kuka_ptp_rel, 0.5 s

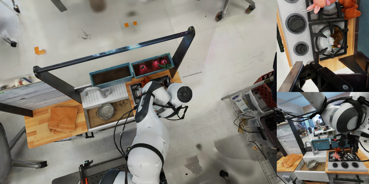R joints -24 62 -13 -76 40 150 31, 667 -421 261, 34 0 -94, 94 -4 34, 77. Camera 451 -199 1232, 24 -6 -97, -25 -97 0

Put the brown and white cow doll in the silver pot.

PTP_REL {A1 5.42, A2 7.62, A3 -3.87, A4 4.91, A5 -1.24, A6 8.03, A7 5.90}
GRIP(76.8)
